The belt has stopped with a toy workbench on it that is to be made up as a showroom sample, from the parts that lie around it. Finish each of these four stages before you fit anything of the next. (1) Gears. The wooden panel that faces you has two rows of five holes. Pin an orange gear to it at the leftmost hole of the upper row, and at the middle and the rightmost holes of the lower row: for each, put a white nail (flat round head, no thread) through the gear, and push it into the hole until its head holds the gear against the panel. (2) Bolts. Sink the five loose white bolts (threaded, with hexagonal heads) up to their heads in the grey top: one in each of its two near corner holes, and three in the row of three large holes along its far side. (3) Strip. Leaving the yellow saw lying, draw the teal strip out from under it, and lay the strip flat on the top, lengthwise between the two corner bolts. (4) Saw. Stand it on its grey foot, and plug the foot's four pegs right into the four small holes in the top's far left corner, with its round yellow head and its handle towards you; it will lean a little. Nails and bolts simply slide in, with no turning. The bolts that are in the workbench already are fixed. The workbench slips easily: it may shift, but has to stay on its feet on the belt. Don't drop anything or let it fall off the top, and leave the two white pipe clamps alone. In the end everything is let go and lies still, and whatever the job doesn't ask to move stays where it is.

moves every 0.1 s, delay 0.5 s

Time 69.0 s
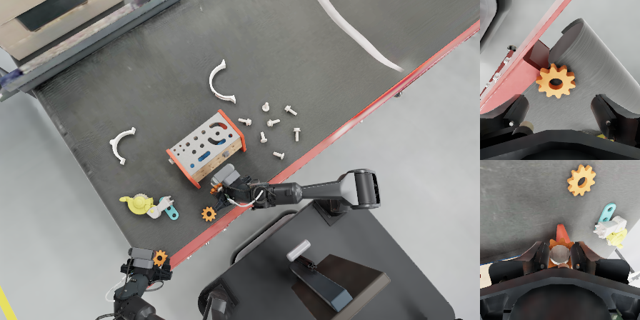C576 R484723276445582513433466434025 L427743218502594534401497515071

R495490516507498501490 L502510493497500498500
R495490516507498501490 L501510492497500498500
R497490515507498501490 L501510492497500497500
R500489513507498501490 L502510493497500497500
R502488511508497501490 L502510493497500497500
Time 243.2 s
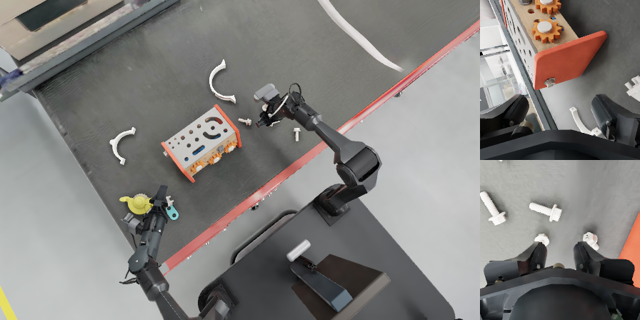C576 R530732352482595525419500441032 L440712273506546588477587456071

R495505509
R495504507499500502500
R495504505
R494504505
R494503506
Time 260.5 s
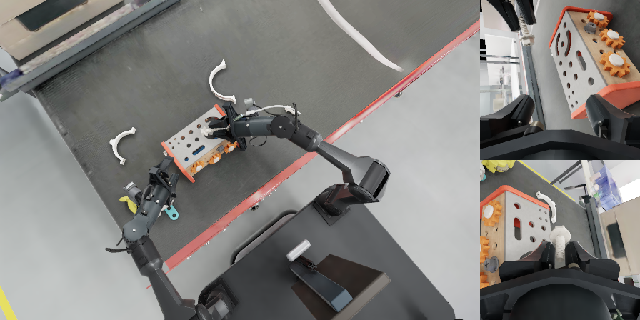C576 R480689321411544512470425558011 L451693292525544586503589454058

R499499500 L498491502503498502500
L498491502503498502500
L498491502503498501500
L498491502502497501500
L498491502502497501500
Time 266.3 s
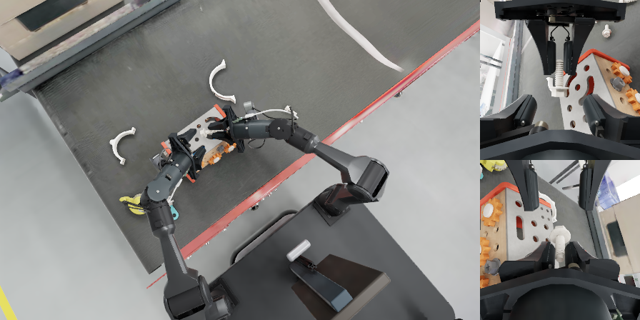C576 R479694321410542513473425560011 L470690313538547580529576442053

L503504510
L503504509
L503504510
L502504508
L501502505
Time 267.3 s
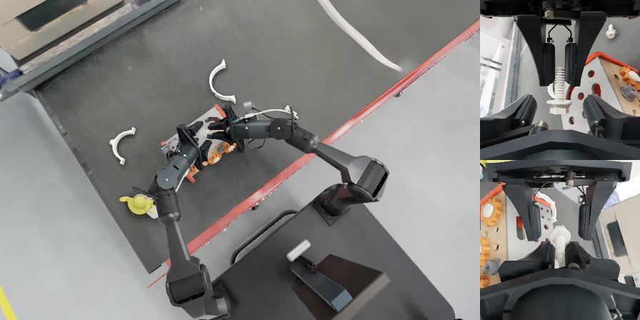C576 R479694321410542513473425560011 L474695320539546579528576442052

L499501502
L499501502
L499501502
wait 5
L500500500500500501460
L500500500500500501460
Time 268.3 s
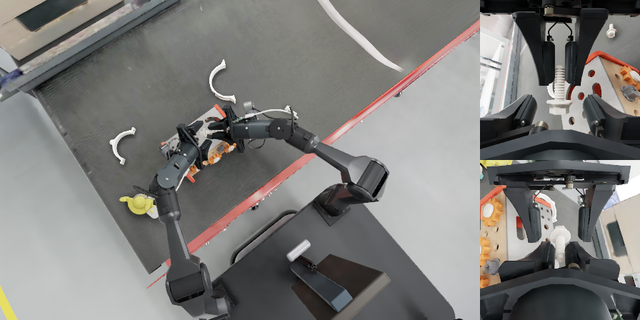C576 R479694321410542513473425560011 L474695321539546579529576442052

L500500500500500500462
L500500500500500500472
L500499500500500500472
L500500500500500500472
hold
hold
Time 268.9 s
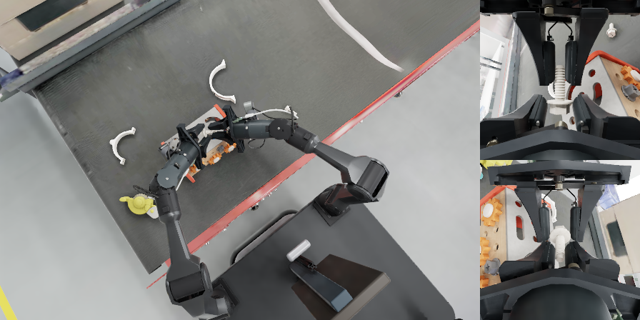C576 R479694321410542513473425560011 L474695321539547579528576442028

hold
hold
R500500500499500500521
R500500500499500500521
R500500500500500500517
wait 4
R513494499
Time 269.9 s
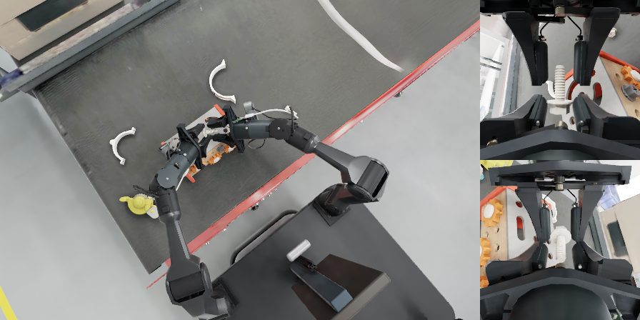C576 R479694321410542512473425560030 L474695321539547579528576442028

R526489497
R532489495503498498500 L497500500503503507490
R533490497506497497500 L494500501506505514490
R526501498511494494500 L491500502508507520490
R521511500515491491500 L489500502509507523490
R517516501518489489500 L488500502509507523490
R516518502519488489500 L487499502509506524490
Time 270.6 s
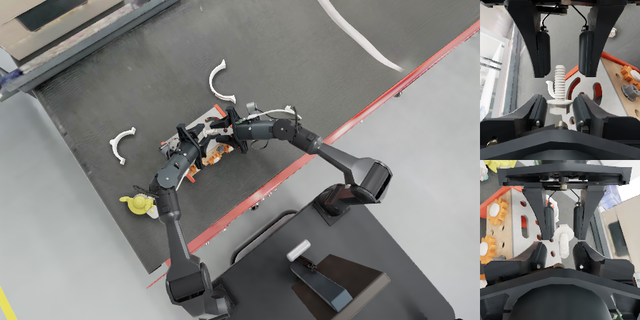C576 R483693319410543512472425560031 L474695321539547579528576442028

R516518502519488489500 L486499502509506524490
R515518502519488489500 L485498502509506524490
R515517502519487489500 L486497502508507524490
R515517503519487489500 L486497501508507524490
R516517504518486489500 L485497501508507525490
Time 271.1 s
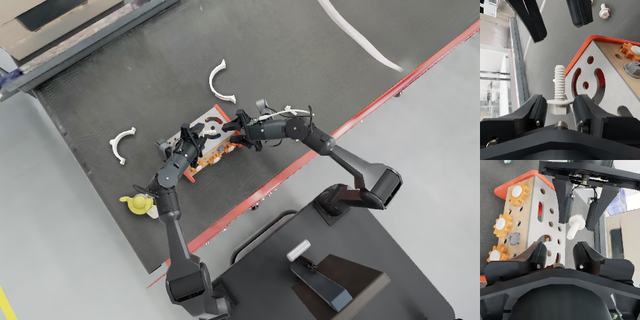C576 R492695319414550510458420542031 L472695322536548580502586448028

R516517504518486489500 L484498502508506525490
R516517505517486489500 L484497502508506525490
R515518505517486489500 L483496502508506525490
R515518506516485489505 L483496502508506525490
R515518507516485489505 L483496502508506525490
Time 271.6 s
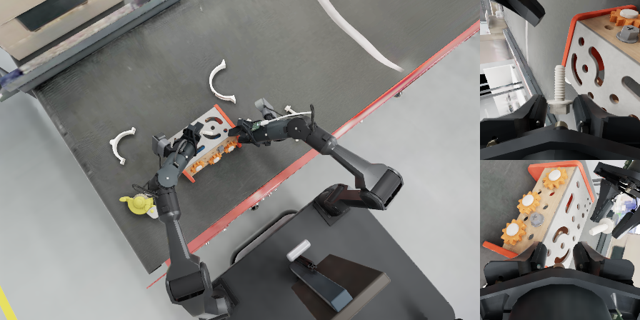C576 R498702319421560508440420511031 L469695322531549581470587460028

R515519508515484488500 L483496502507506526490
R515520508515484488500 L483496502507506526490
R515521509514484488500 L483495502507506526490
R514520510514484488500 L482495502507506526490
R514520511513483488500 L482494502507506526490
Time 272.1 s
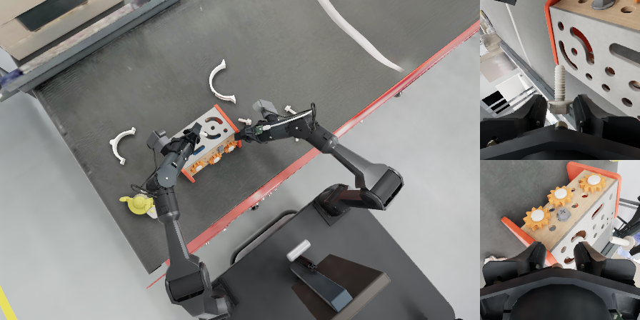C576 R504708320429570507431431479035 L466695323526549583441576473028

R514519512513483487500 L482494502506506526490
R514518513513483487500 L482494501506505526490
R514518513512483487500 L481493501506505526490
R514519514511482487500 L481493501506505527490
R515519514511482487500 L481492501506505527490
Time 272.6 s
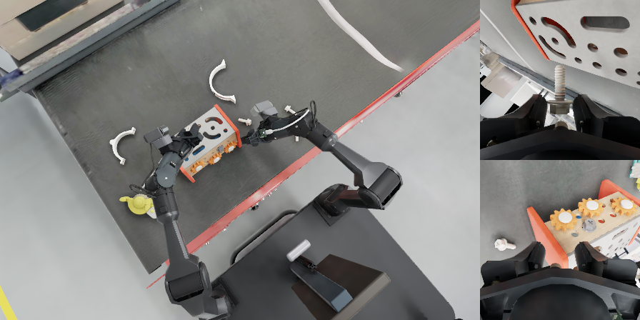C576 R510714322438579506430449449036 L462695324521550584418556488028

R515519514510481487500 L482492502506505526490
R515519515510481487500 L482492502506505525490
R515519516509481487505 L483504502505503519490
R516519516509481487505 L485516502504501514490
R516520516508481486500 L488515501503499508490
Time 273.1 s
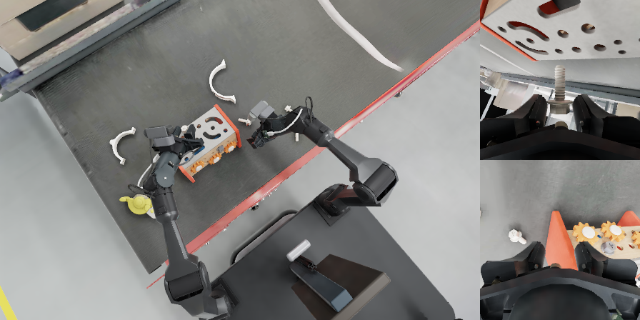C576 R515720325450587506440471425036 L459695324516551585404528501028

R516520516508481486500 L490508500502498504490
R516520517507480486500 L491499500502498502490
R517520518507480485500 L492497499502498502490
R518520518506480485500 L492497499501497502490
R518521518506480485500 L493497499501497502490
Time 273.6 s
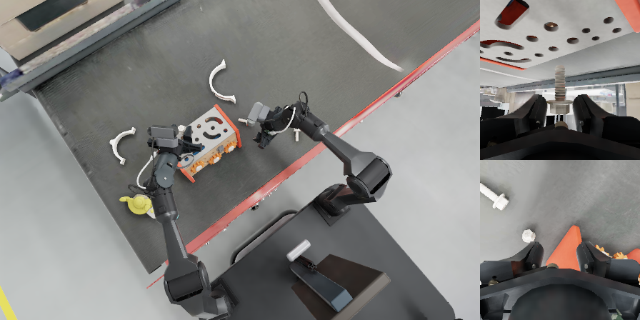C576 R520725331462592507461491408040 L455698325512550586401504511028

R518521519505479485500 L493497499501498501490
R518522519504479484500 L492497499501498502490
R518521518503480485500 L492497499501498502490
R518519516502483486500 L494497499
R517516513502486488500 L494497499
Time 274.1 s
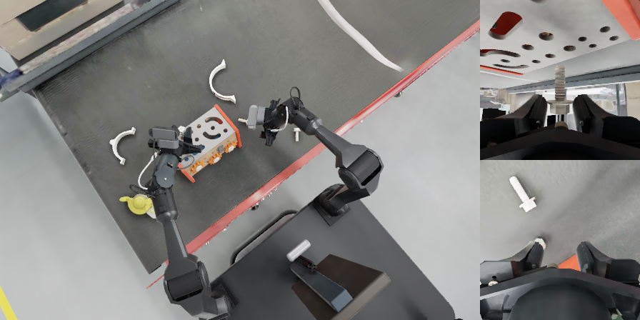C576 R525732337476597509489506401040 L455699325511549586401502512028

R514510508501492491500 L493497499
R513509506500493492500 L493497499
R512508506500494493500 L493497499
R513509506500493492500 L494497499
R513509506500494492500 L494497499
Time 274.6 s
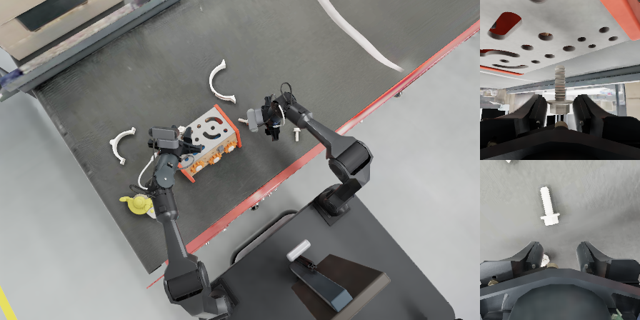C576 R528739344488599509518511402040 L455699325511549586401502511028

R513509507500494492500 L494497499
R513509507500494492500 L494497499
R513507505500495493500 L494498499
R512504503500497495500 L494497499
R511502501499499496500 L494497499
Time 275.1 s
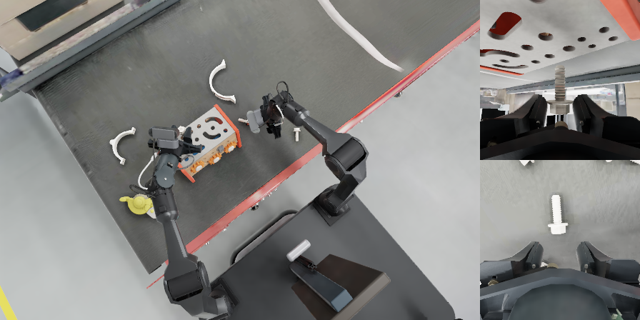C576 R529742347493599510529512405040 L455699325511549586401502511028

R510502501499500496500 L494498499
R510502500499501496500 L494498499
R510502500499501496500 L494497499
R510502500499501496500 L494498499
R510502499499501496500 L494498499
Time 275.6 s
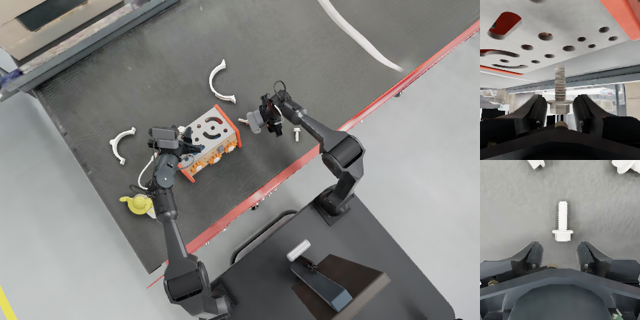C576 R530744349496599510536511408040 L455699325511549586401502511028

R510502499499501496500 L494498499
R510502499499501496500 L494498499
R510502499499501496500 L494497499
R510502499499501496500 L495498499
R509502499499501497500 L497499499
R507501500 L498499499
R505501500 L498499499
R504501499 L498499499
R503501499 L499499499
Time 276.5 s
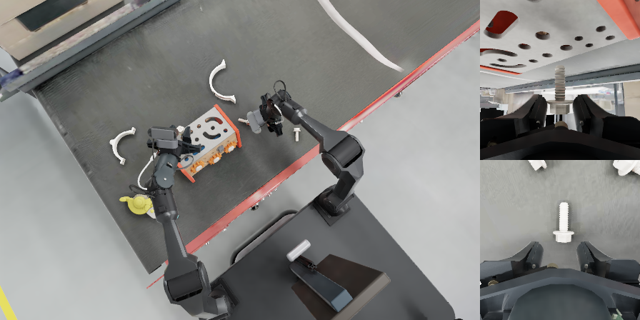C576 R531744349497599511537511408040 L454699325510549587401502510028

R503501499 L499499499
R503501499
R503501499
R502501498 L499498499
R502501499 L499498499
R502501499 L500498499
R501501499 L500498499
R501501499 L500498499
R501501499 L500497499
R501501499 L500497499
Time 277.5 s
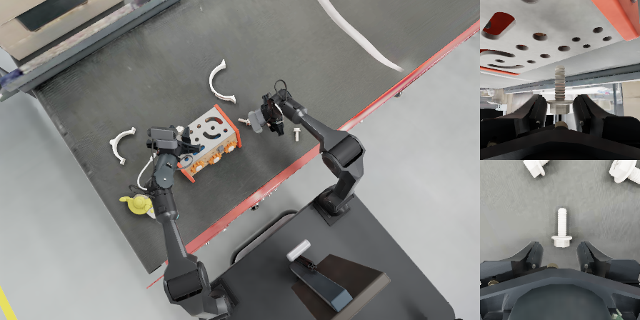C576 R532744349499599510537510407040 L453699325509549587400501510028

R501501499 L499501500
R501501499 L499505500
L499507500
L499507500
L500507500
L500507500500499499490
L500505501
L501502501
hold
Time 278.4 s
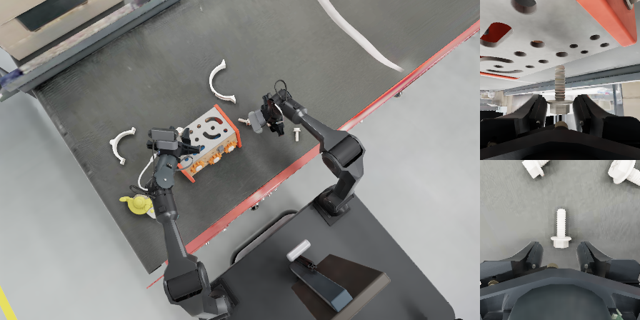C576 R533744349499600510537510407040 L453701324509549587400500510028

hold
hold
L502504500
L502507500
L502510500
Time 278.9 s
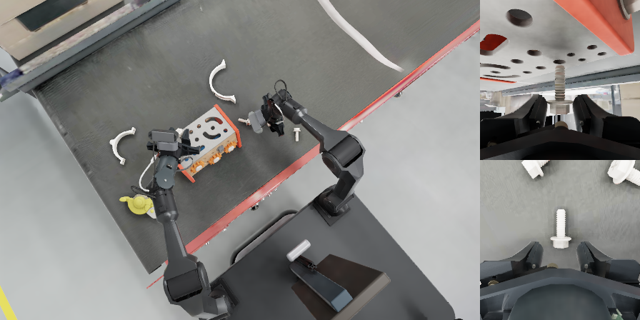C576 R533744349499600510537509407040 L452703324508549587400500509028

L502510500
L501508501
L502508501
L503509503
L503509504
L503510505
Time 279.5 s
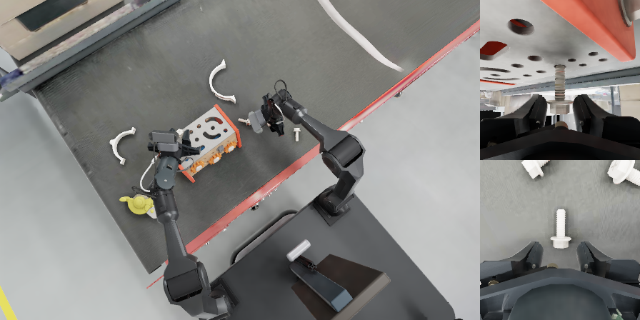C576 R533744349499600510537509407040 L452705324507549587400501508028

L503510506
L503511504
L503513502
L502510499
L501508497
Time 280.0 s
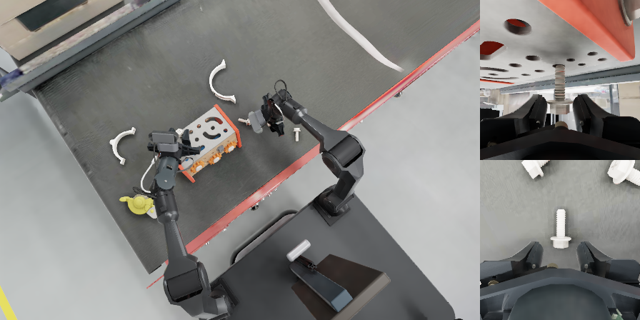C576 R533744349499600510537509407040 L452705325507547588400500507028

L501506498
L502503499
L502500499
L502500499
L502500499
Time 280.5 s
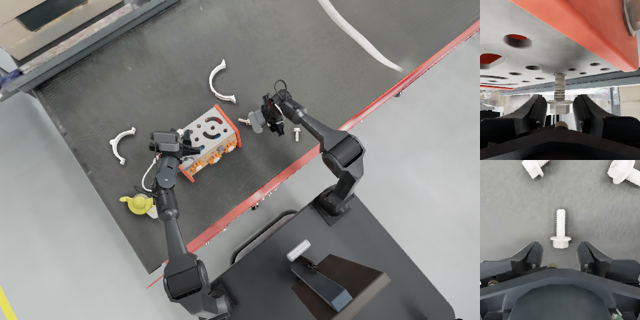C576 R533744349499600510537509407040 L452708325507548587400500508028

L503500499
L503500500
L503500500
L502499499
L502499499
L503500500
L503500500
L503499499
L503503499
L503506499
L503509499
L503509499
L503507499
L503504499
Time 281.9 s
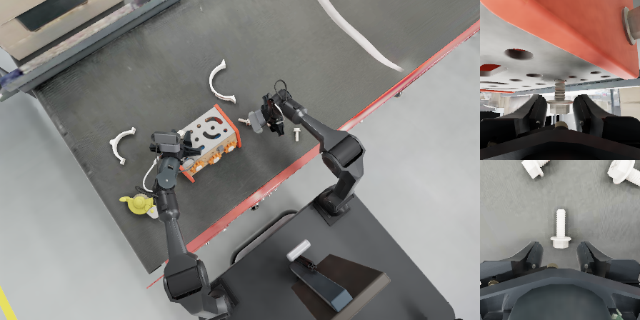C576 R533744349499600510537509407040 L452709325507549587400500508028

L504502500499502499514
L504502500499502499512
L504502500499502499510
L504502500
L504502500
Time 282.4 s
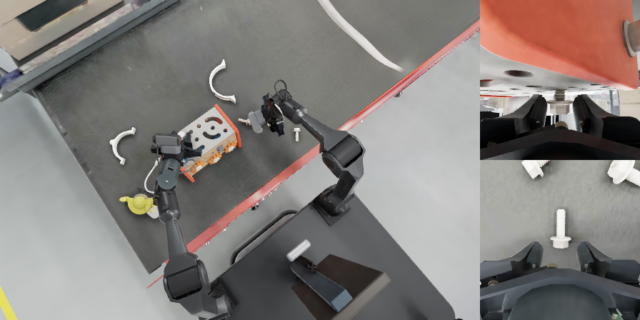C576 R533744349499600510537509407040 L452712325507548587400500507028

L504502500
L503490492
L502478485
L491470480500500499500
L480466478501497500500
